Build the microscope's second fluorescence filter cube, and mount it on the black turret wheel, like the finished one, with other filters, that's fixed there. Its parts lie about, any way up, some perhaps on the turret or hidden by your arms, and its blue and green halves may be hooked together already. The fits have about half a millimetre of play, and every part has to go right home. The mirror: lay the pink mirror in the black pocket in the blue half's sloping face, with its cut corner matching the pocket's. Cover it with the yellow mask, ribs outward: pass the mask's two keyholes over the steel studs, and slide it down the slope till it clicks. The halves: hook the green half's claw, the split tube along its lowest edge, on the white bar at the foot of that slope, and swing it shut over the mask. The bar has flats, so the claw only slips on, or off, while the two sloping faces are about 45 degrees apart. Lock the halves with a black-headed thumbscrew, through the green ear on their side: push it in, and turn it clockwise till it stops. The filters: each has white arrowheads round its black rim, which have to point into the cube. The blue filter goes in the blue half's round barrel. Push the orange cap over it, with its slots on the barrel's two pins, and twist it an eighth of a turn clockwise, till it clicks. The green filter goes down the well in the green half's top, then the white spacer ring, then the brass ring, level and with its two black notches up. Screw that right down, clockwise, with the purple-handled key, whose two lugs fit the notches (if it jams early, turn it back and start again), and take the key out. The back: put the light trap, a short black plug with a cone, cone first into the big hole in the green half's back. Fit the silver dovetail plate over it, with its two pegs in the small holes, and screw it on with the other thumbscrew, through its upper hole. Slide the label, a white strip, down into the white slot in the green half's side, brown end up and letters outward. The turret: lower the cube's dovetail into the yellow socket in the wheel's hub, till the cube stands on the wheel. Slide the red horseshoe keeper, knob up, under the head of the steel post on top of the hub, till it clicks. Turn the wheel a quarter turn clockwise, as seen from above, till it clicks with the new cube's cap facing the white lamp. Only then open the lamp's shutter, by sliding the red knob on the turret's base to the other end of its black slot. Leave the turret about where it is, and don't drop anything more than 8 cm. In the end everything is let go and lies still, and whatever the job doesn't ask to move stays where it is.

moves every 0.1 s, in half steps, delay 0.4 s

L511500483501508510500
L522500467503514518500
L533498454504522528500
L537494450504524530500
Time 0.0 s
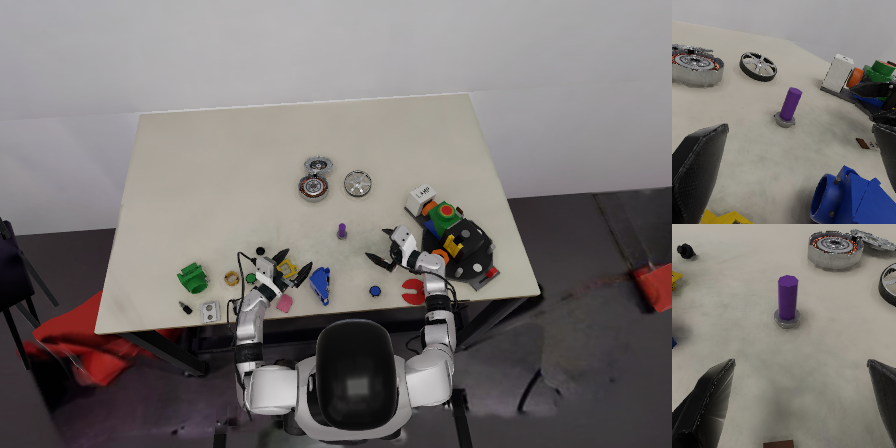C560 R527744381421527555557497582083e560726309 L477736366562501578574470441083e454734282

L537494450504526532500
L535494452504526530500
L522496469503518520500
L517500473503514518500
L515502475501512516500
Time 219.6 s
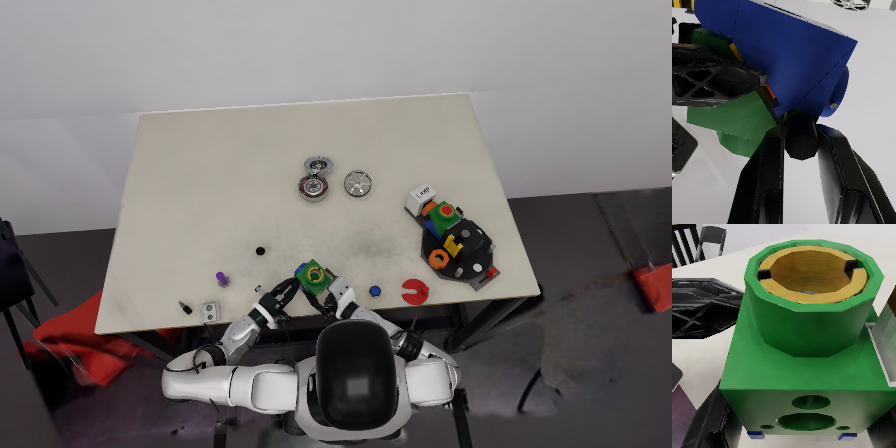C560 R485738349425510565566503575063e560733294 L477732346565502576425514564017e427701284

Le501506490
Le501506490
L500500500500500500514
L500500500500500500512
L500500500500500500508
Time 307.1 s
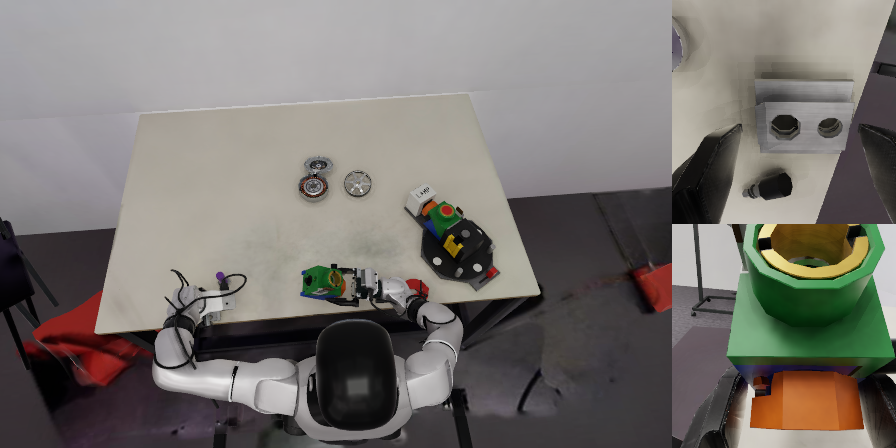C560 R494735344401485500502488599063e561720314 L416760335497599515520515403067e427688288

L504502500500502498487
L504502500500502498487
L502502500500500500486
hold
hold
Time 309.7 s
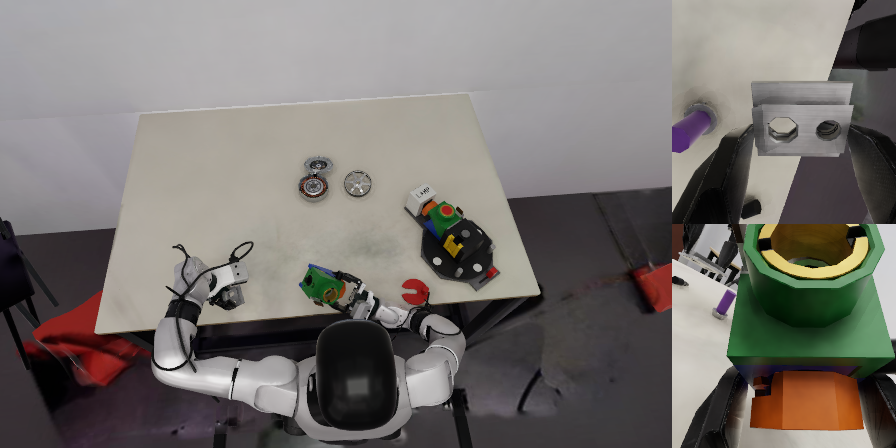C560 R494736345410475536544444570063e562725309 L437739337527596501537491407052e428684290

L566458510490486471490
L555462511491490473490
L558462509491490473490
L565456512490488469490
L557460511493488476490
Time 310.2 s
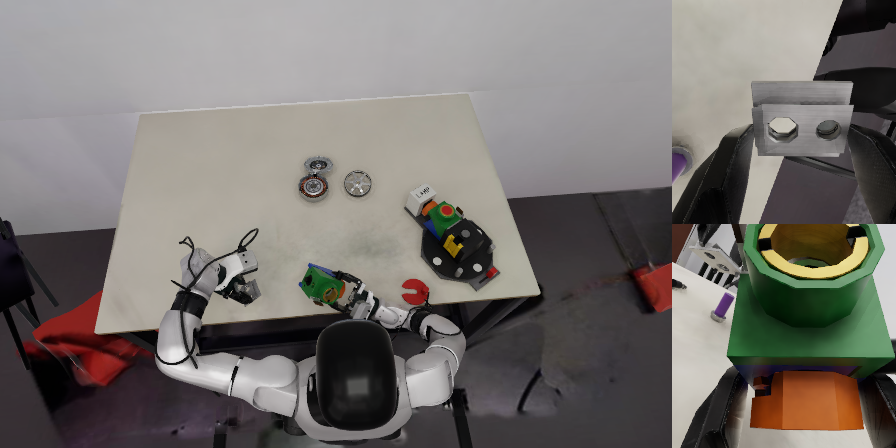C560 R494735345411473536545444570063e563725309 L450732339546589497543475413052e429684294

L559458511491488473490
L561456511492488471490
L559458511493490474490
L554466509495490478490
L550470509495492480490
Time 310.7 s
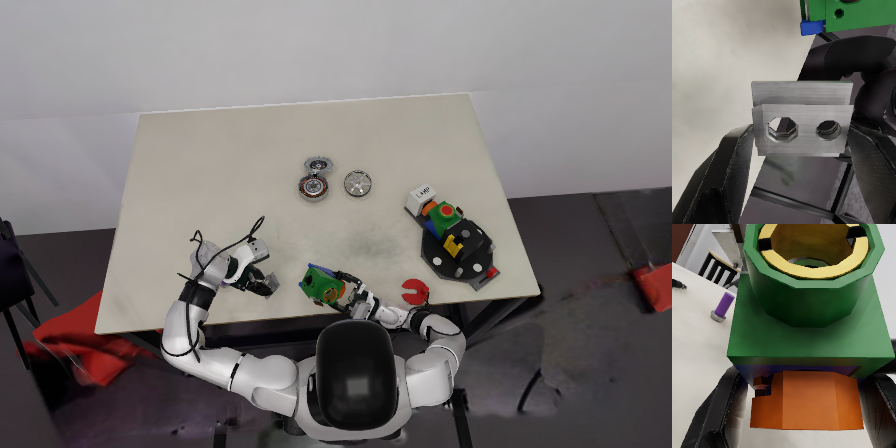C560 R494735345411473536545444570063e563725309 L461726340561579495545460420052e431685298

L552472507495494480490
L544474506497496482490
L534478506499496486490
L528484504501498490490
L526490503500498492490
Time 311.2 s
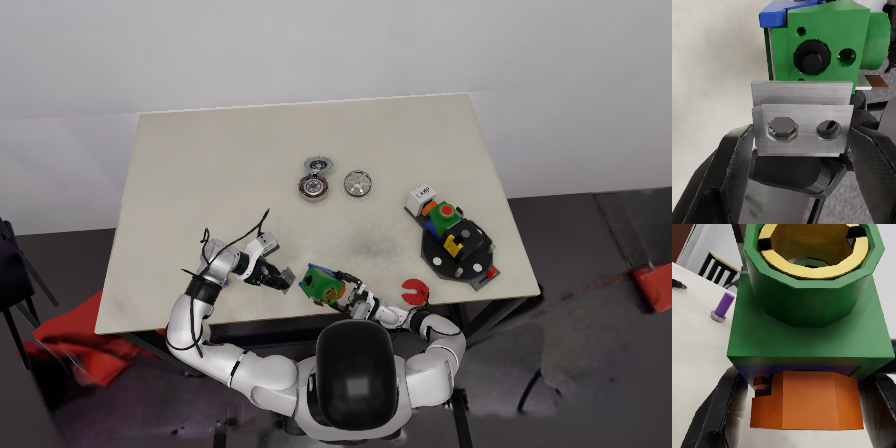C560 R494735345411473536545444570063e563725309 L473721342573569495544448427052e432685302

L526492501502500492490
L524492501502500492490
L524492501502502492490
L524492501500502492490
L518490501502502494490
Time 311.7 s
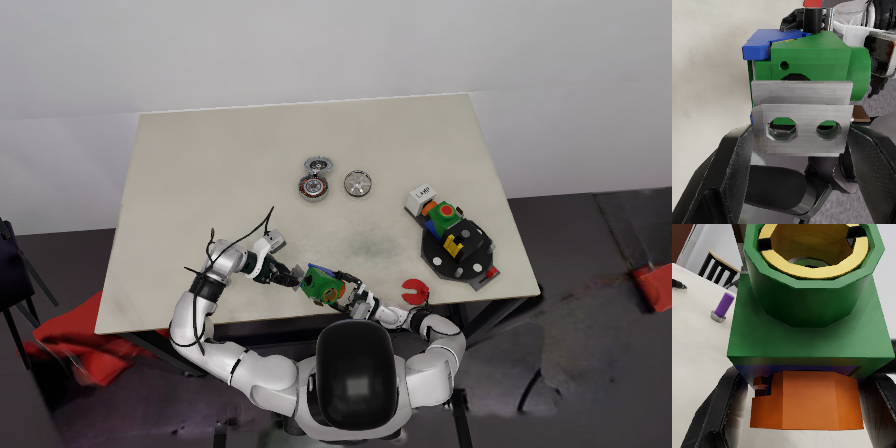C560 R494735345411473536545444570063e563725309 L477720343576565496544444430052e433686303

L510488501
L508488500
L506488500
L506488500
L506488500
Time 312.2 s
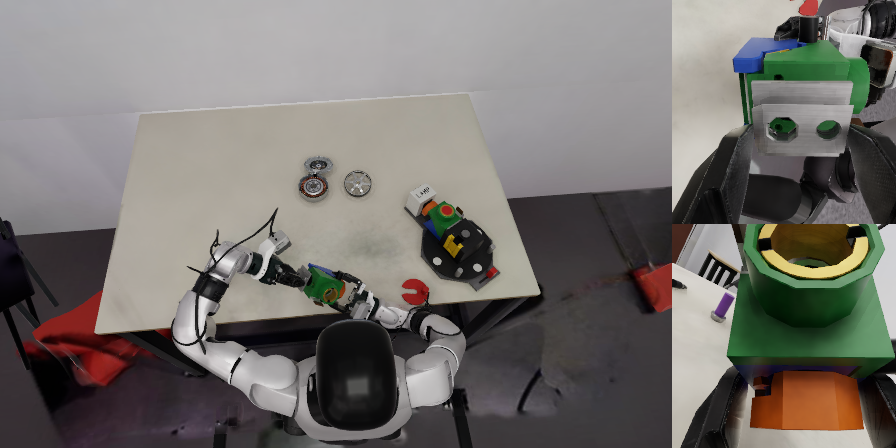C560 R494735345411473536545444570063e563725309 L480721343578563496543443430052e433688304

L506488500
L502492502
L502494502
hold
hold
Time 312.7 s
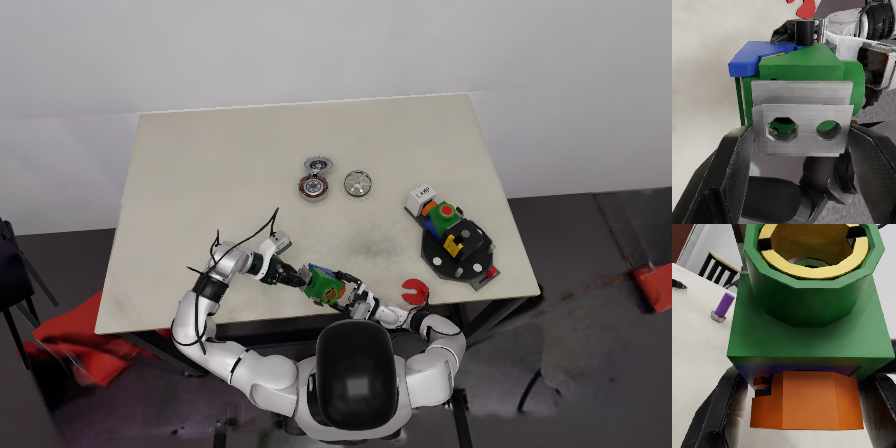C560 R494735345411473536545444570063e563725309 L481720343578562496542443430052e433688304

hold
L500506498
L500512494
L500510496500498498490
L504510496
L508510496
L506508496
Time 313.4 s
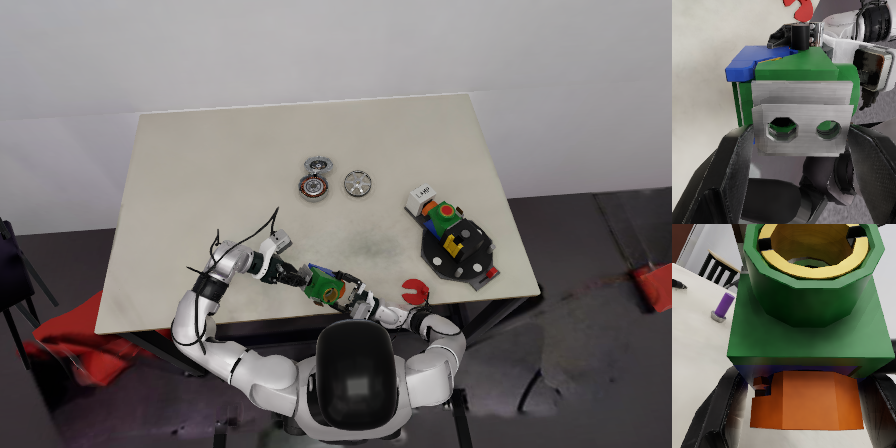C560 R494735345411473536545444570063e563725309 L481721343579562497542443429052e433688304

L504504496
hold
hold
hold
hold
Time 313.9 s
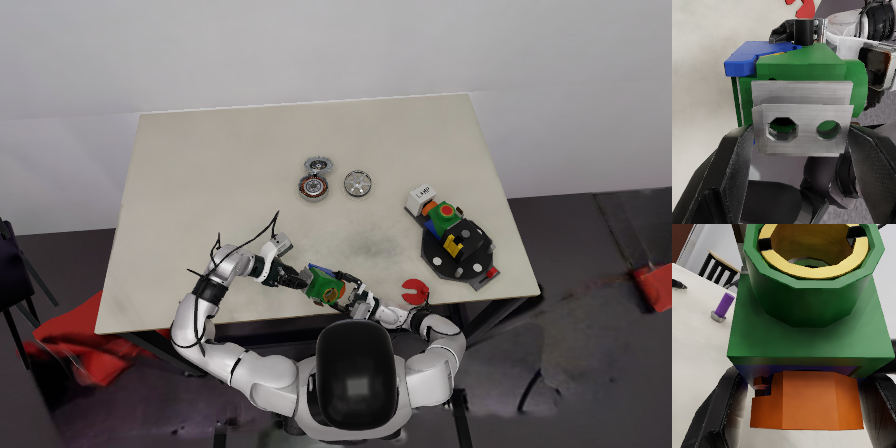C560 R494735345411473536545444570063e563725309 L482722342579561498542443429052e432689303

hold
hold
hold
hold
L502500500
L504504500
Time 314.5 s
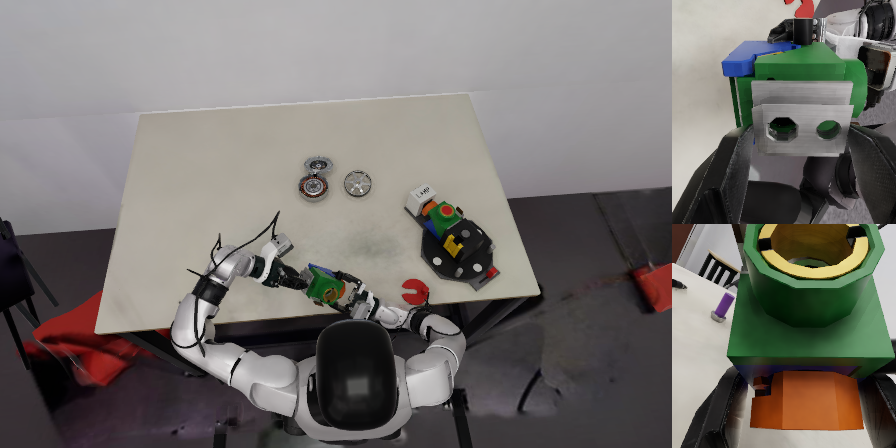C560 R494735345411473536545444570063e563725309 L482722342579561497542443429052e432689303

L508506498
L512508499
L514508499
L514508499
L512508499
L508506500
L506502500
hold
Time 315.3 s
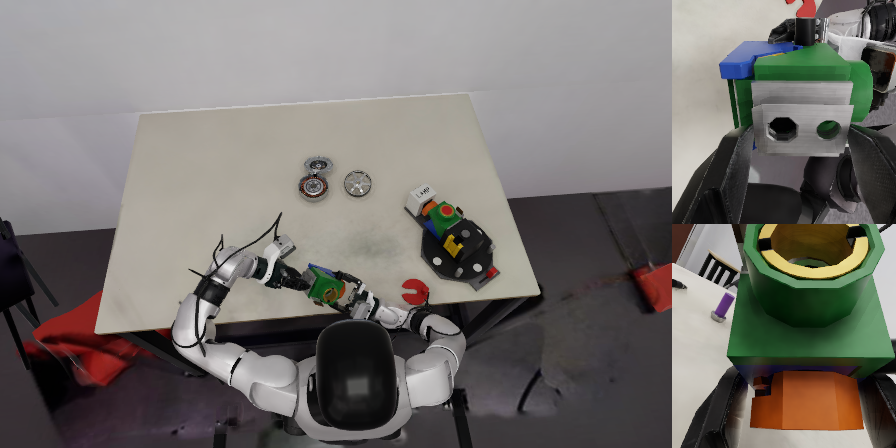C560 R494735345411473536545444570063e563725309 L484724342579561498542443430052e432690303

hold
hold
L502502500500500500514
L502500500500500500508
L500500500500500500505
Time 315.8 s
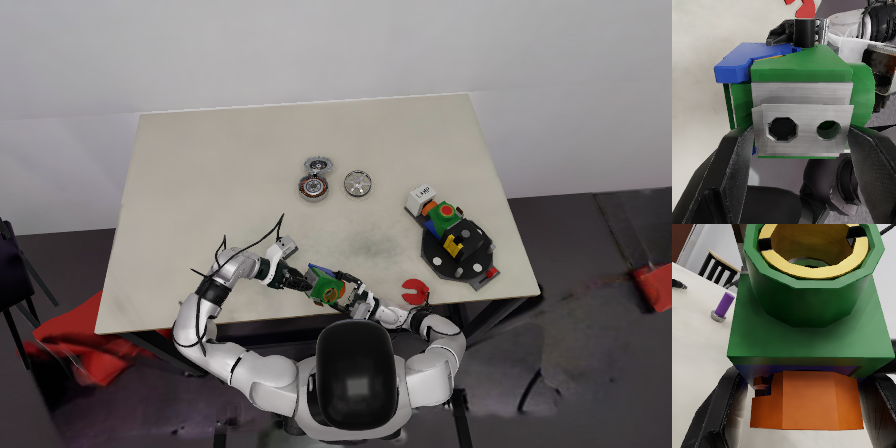C560 R494735345411473536545444570063e563725309 L485724342579561498542443430052e433690303

hold
hold
hold
hold
hold
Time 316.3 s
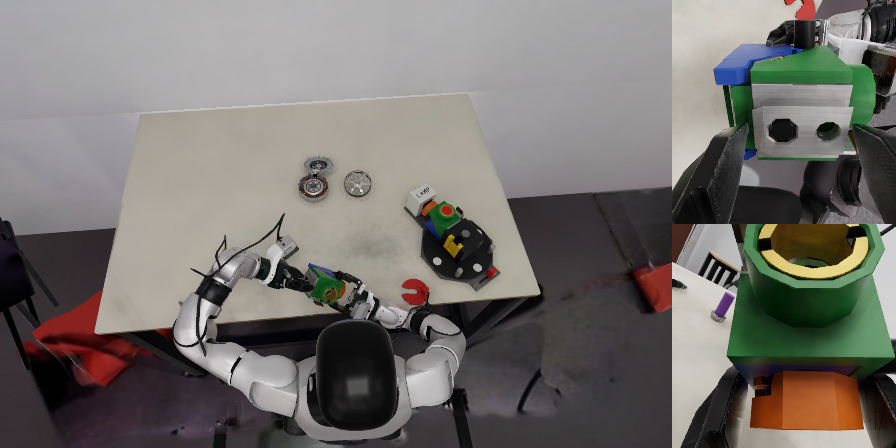C560 R494735345411473536545444570063e563725309 L485724342579561498542443430060e433690303

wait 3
L494496500
L488492499
L480486501
L474482503
L465482512510492505500
L455484522518486507500
L458504536528478510472
L465528548532472510472
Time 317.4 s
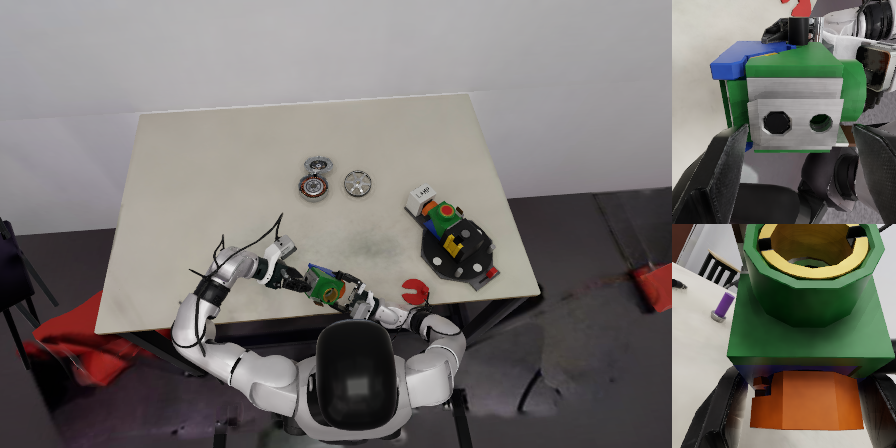C560 R494735345411473536545444570063e563725309 L483722341580560496540442429060e432689302

L475542553534468508484
L479542555534466506500
L477536551532462504500
L473532547532460504500
L466524540530460504500
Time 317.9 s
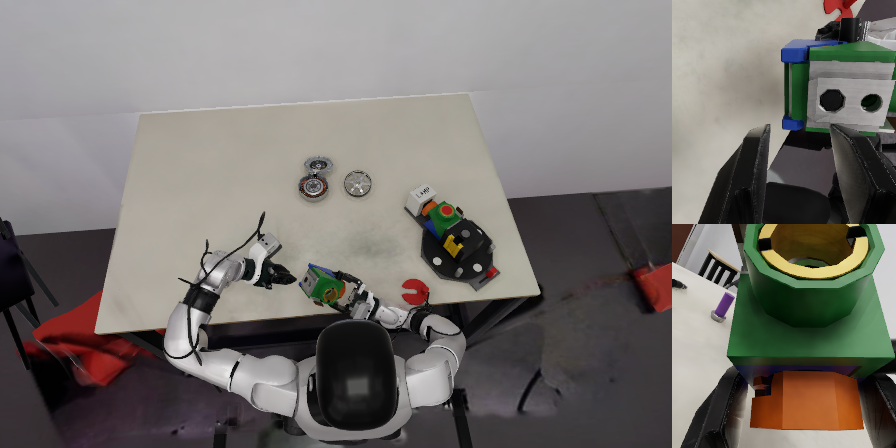C560 R494735345411473536545444570063e563725309 L474727348573565520557457430033e429689297

L462520536528458506500
L456514530524456505500
L453512525522456505500
L449508521522456505500
L447508517520456505500e496512472
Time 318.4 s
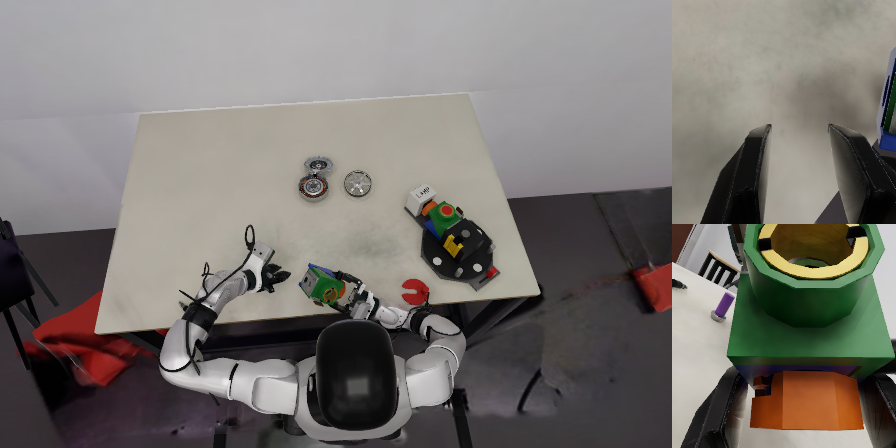C560 R494735345411473536545444570063e563725309 L467737356559562551578473443033e427693290

L443506509518454505500e498510470
L442500507516454505500
L442498499516454507500
L438500493512454507500
L437502483510454507500
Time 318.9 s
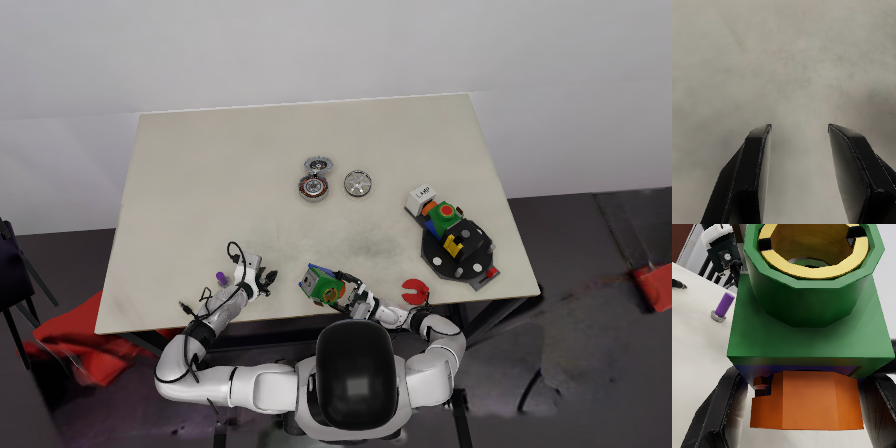C560 R494735345411473536545444570063e563725309 L455743358535558574594482470033e426695284

L435502478510454507500
L436502470508454506500
L434502464508454506500
L434502456504454506500
L432500452504452508500
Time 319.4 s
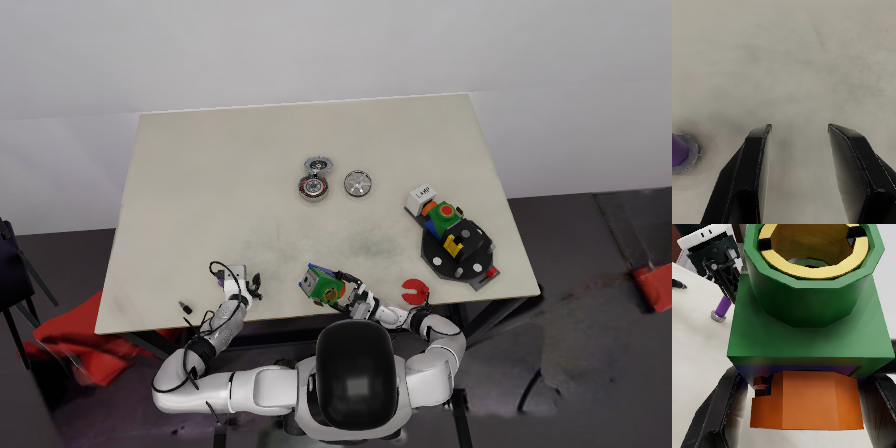C560 R494735345411473536545444570063e563725309 L443745356508554584599487499033e426696279

L433500448504454508500
L433502444502454508500
L456500462502470504500
L458502464500470504500
L452506459500468506500
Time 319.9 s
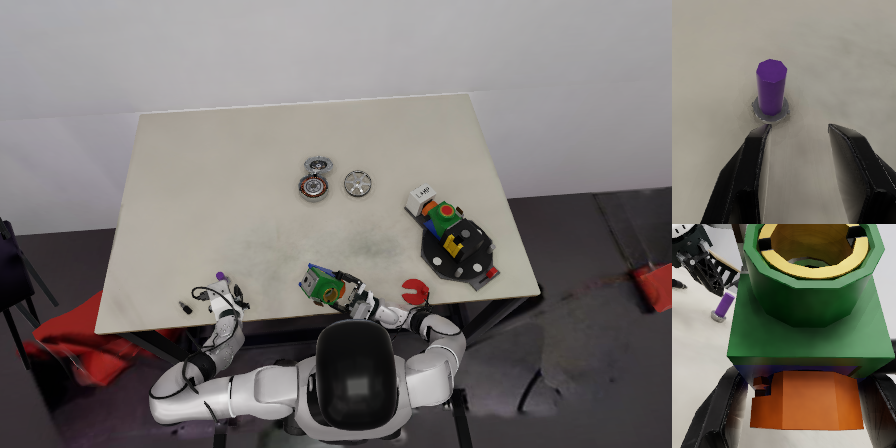C560 R494735345411473536545444570063e563725309 L427747345472551581592492537033e426695274

L458508462498472504500
L460508468498474506500
L459508472496476506500e503514486
L458512470496476506500
L463508476496480506500
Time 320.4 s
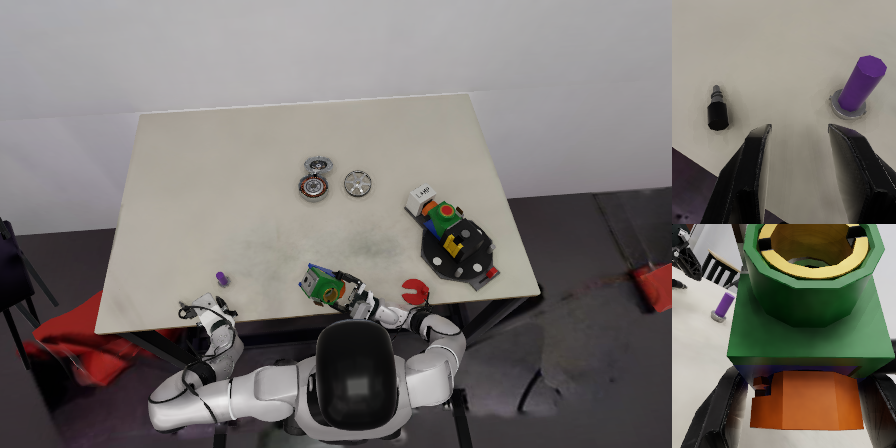C560 R494735345411473536545444570063e563725309 L417748337451550572581494559033e426696271

L471506486498484506500
L477510489496488504500
L478512491496490502500
L479512489494490502500
L481512489496490502500
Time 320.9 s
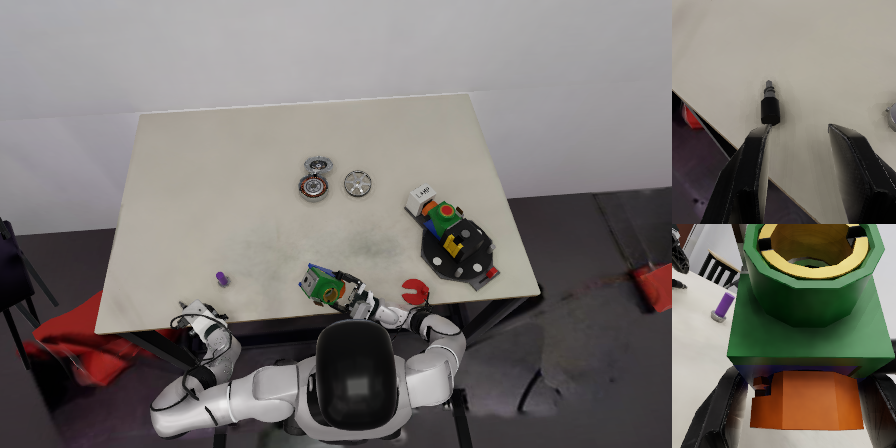C560 R494735345411473536545444570063e563725309 L410749333440549563571496570033e427698269

L481512489496490504500
L485512489496492504500
L491508489494496502500
L494506492
L496504492
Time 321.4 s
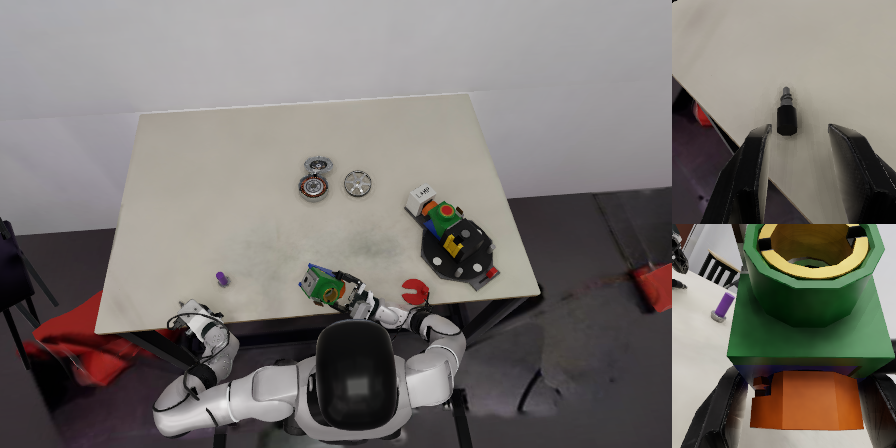C560 R494735345411473536545444570063e563725309 L406750332435548558565497576033e427700270

L498504492
L498502494
L498500496
hold
hold
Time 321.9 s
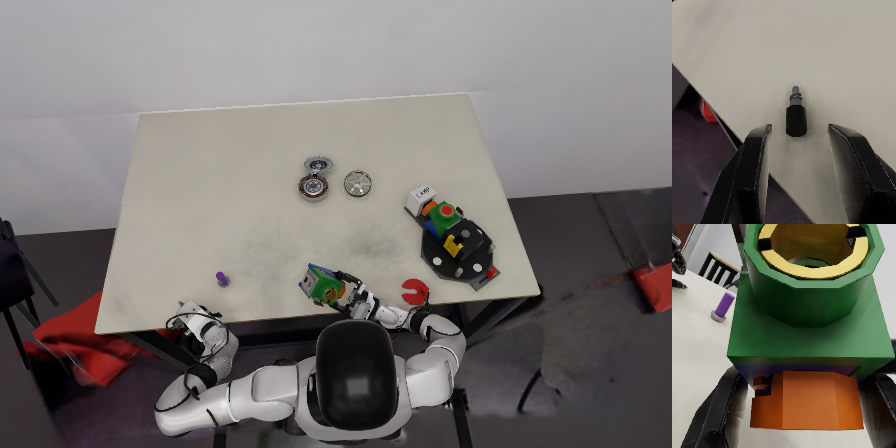C560 R494735345411473536545444570063e563725309 L405751332433549556563498577033e427701270

hold
hold
L498518504500502502500
L495534510
L494536508500504502500
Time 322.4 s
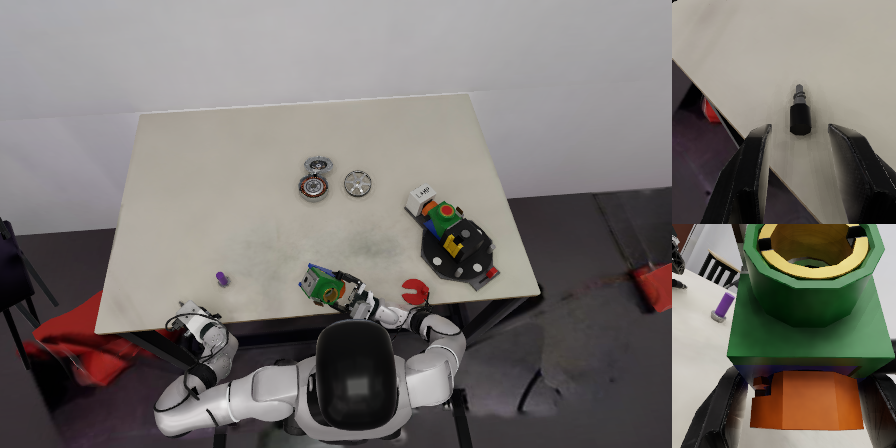C560 R494735345411473536545444570063e563725309 L404751331433550556564499577033e428702270

L488530507
L485522509
L485520511
L488516507
L490514505
L490514507
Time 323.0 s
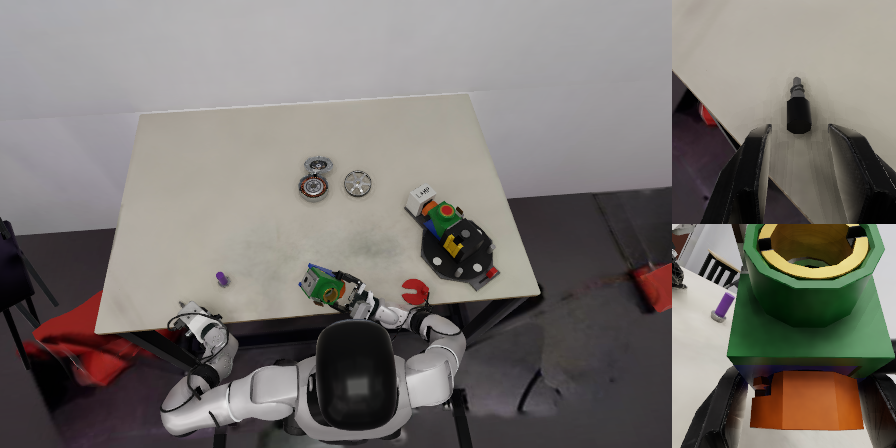C560 R494735345411473536545444570063e563725309 L403756333434548557565499576033e429706271

L490514507
L490514507
L494510504
L496508500
L500506500500498496473
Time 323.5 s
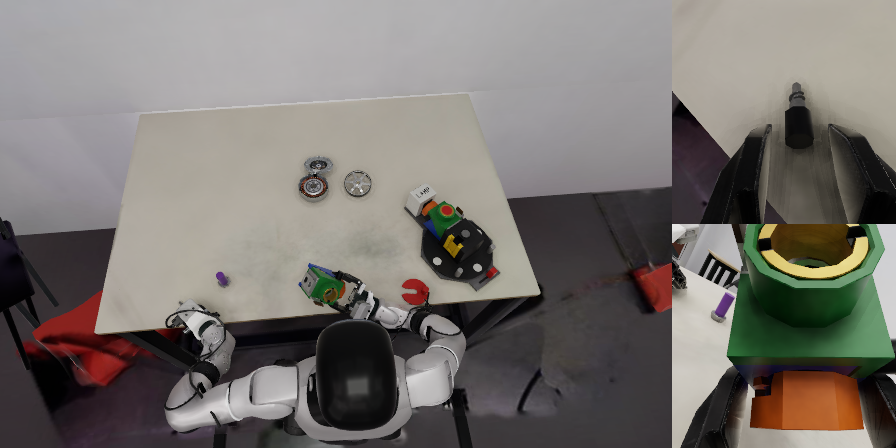C560 R494735345411473536545444570063e563725309 L400759336434548558566500575033e429709272

L500504500500498496473
L500504500500498498486
L500504500500500498491
L500504500500500498491
L500504500500500498491
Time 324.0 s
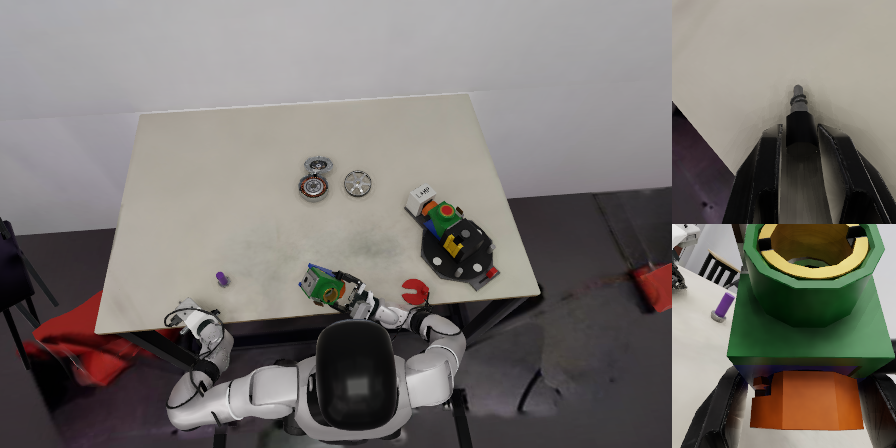C560 R494735345411473536545444570063e563725309 L400760336434548557566500576016e430709273

hold
hold
hold
hold
hold
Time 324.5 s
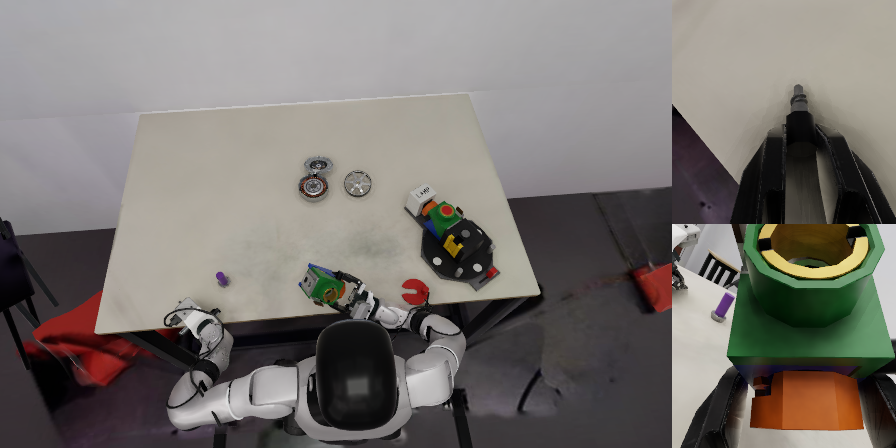C560 R494735345411473536545444570063e563724308 L399760336434548558565499576016e430709273

hold
R518504499510502495490 L502496498
R538510496521502487490 L502490498
R563516491531502480490 L502484498
R575520488535502478490 L500476500
R555516489525502483490 L498476504
R557510487519502491490 L506466506502508502490
R567502488514504495490 L512458507500514502490
R585502487514504495490 L518448509500520502490
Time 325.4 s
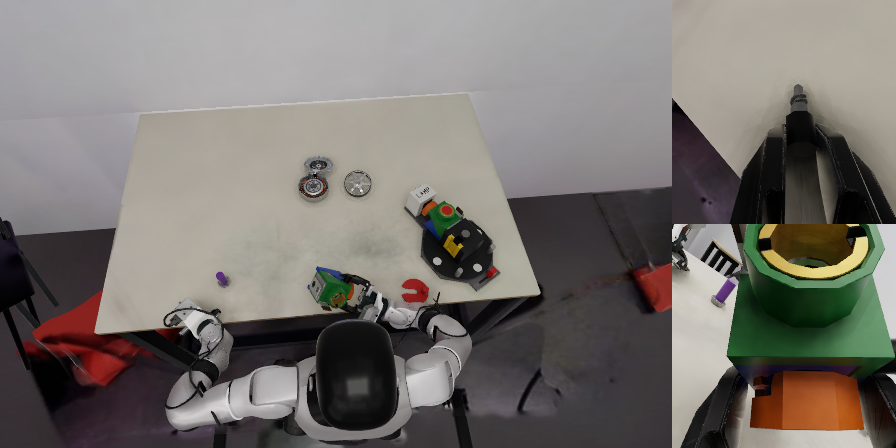C560 R503737343409477533539431560063e567723307 L400760335435551557565499576016e429707273

R560502493508504494490 L515462513502514500490
R561500491506504496490 L525464511502518500490
R571498492506506498490 L534464510500524500490
R589500489508506498490 L542456510498530502490e496450494
R563502491506506496490 L531466516502520500490e498470494
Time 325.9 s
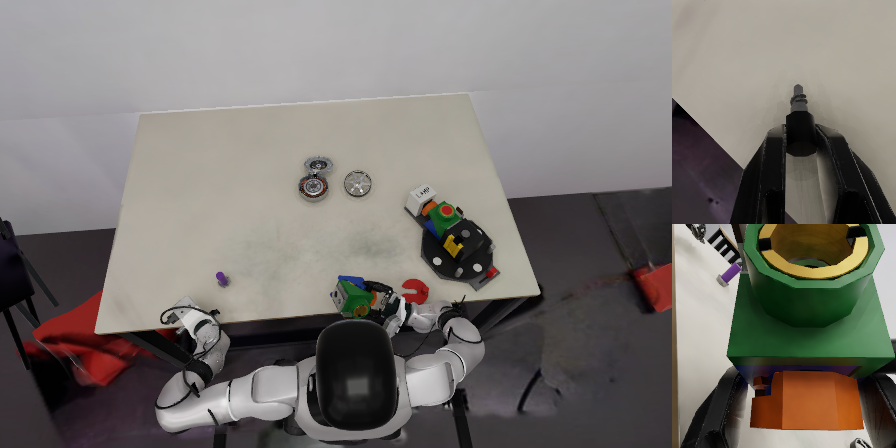C560 R515739340407478531536423552063e572720305 L402754335439552560571502571016e427701271

R531490512504508502490 L545462518502528500490
R506470536503514510490 L559456519500538502490
R491464548505516514490 L575452516498546502490
R487466549505518510490 L583454519500546498490
R492482534506514504490e499490512 L585454521500546496490
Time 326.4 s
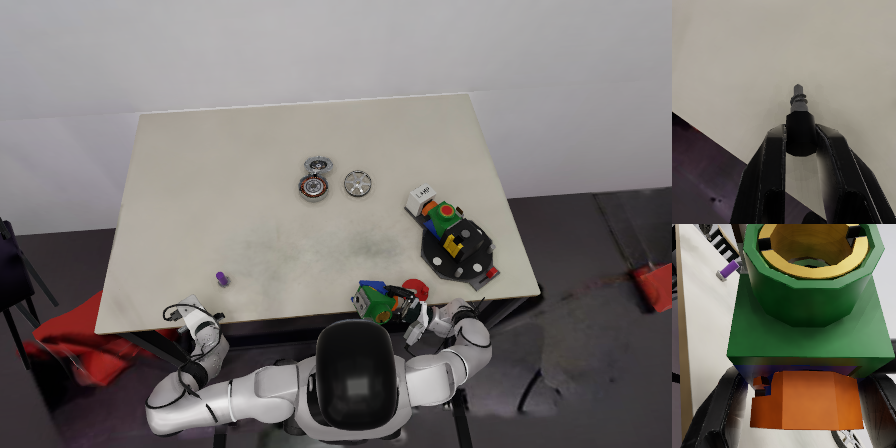C560 R528738337408477531536421549063e575718304 L409749335450556567582504558016e427689273

R503490522504510502490e503486510 L581456516500542494490
R508502508500506498490 L568466498496536494490
R508506506500506498490 L565476487490538497490e515460477
R508502508502506498490 L565482484486542499490
R508502508502506498490 L567494476480544501490
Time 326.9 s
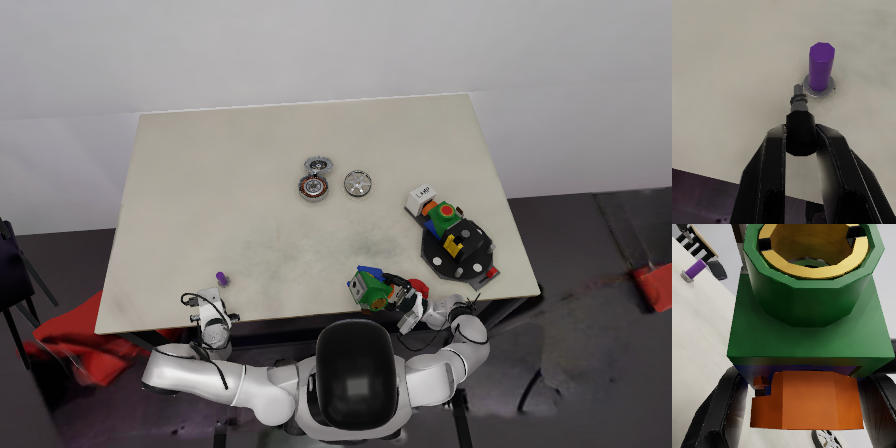C560 R524731344412469535545422544063e574718305 L427740339478559578597508522016e431673284

R508502506 L564502471476542503490
R504502504 L564500473478542503490
R504500502 L562498473478544503490
L561498475478544503490
Re502490508 L561496477478544505490
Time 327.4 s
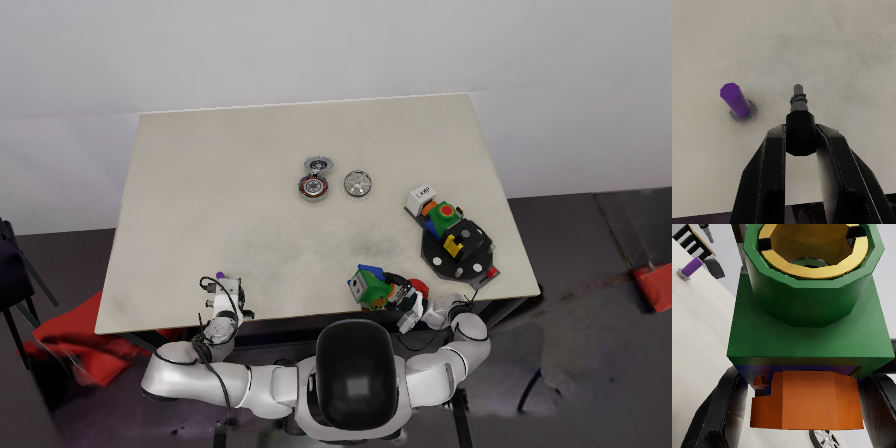C560 R525732344412469537546422543063e574717306 L443731341505561579599506490016e435665279

Re502490508 L563488483482544503490
L568470498490544501490
L568466502492544502490e481526509
L568466504494544502490e473542521
L564470501492544502490
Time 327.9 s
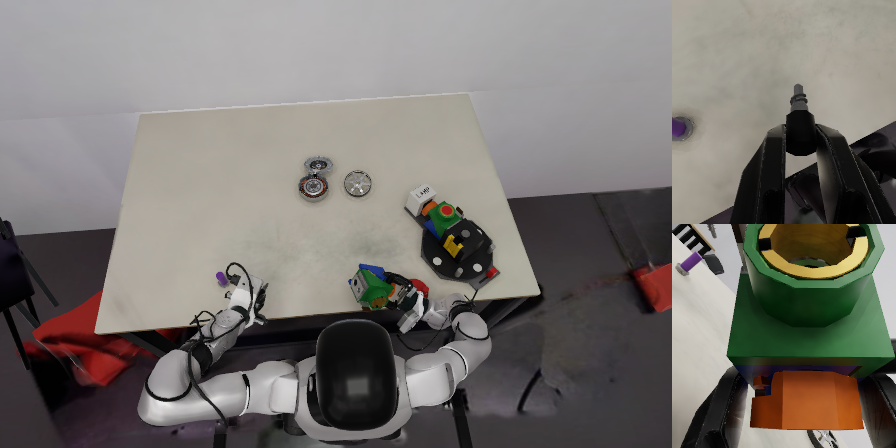C560 R526732345412470537545422543063e574716306 L459729337529571563590503456016e434667273

L558476497488542503490
L560468501490542503490
L560462503494540504490
L556466503492538504490
L556472501490538503490
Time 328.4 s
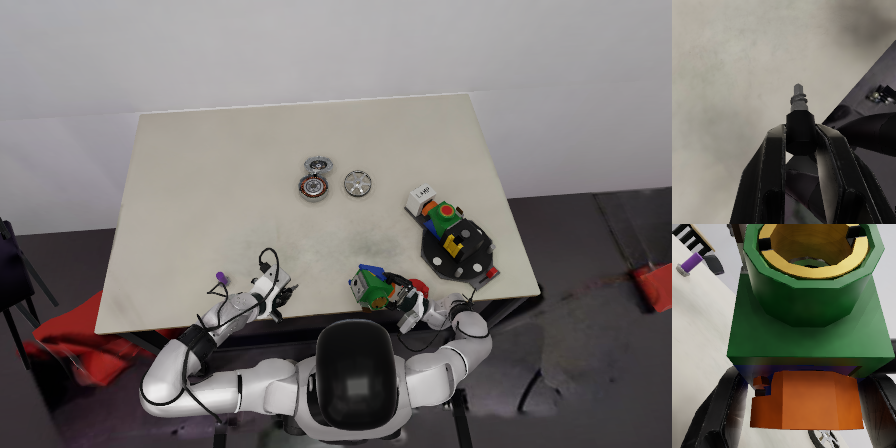C560 R525732344412470537546422543063e575716307 L476724336551575543568496426016e430674280

L556478503488538503490
L532488506494522504490
Re500492508 L530492508496518502490
Re500492508 L534490508498518500490
L542484510500520500490
